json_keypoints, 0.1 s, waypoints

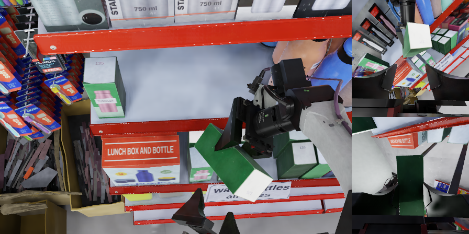R 247 -110 101, 10 60 -79, -24 -76 -61, 57. L 123 -57 135, 84 -53 -10, -49 -68 -55, 86. Camera 18 32 884, 38 -4 -93, -11 -99 0
{"right": {"points": [235.2, -182.8, 195.6, 256.0, -81.1, 124.1, 237.8, -139.8, 77.1]}, "left": {"points": [22.5, 6.8, 146.7, 97.5, -92.8, 106.0, 149.5, -21.3, 163.9]}}

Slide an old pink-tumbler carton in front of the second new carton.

{"right": {"points": [232.0, -181.6, 190.1, 248.8, -93.8, 107.3, 231.3, -123.6, 83.0]}, "left": {"points": [24.2, 4.8, 142.2, 96.0, -96.3, 98.9, 150.3, -27.6, 159.9]}}
